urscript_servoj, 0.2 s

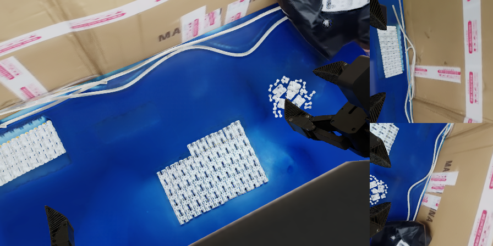R joints 51 -21 -5 -148 -7 47 7, 261 -231 170, 64 19 -74, 35 -93 7, 60. L joints 59 7 5 -144 5 26 -5, 271 230 196, 81 -10 -57, -12 -99 0, 95. Camera 154 16 963, 16 -8 -98, -42 -91 0
servoj([0.8922, -0.3720, -0.0826, -2.5794, -0.1267, 0.8276, 0.1271]) # right
rq_move(94) # right
servoj([1.0277, 0.1254, 0.0930, -2.5202, 0.0878, 0.4463, -0.0795]) # left
rq_move(0) # left

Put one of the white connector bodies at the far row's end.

servoj([0.6776, -0.6462, -0.0309, -2.5753, -0.1318, 1.1205, 0.2287]) # right
rq_move(182) # right
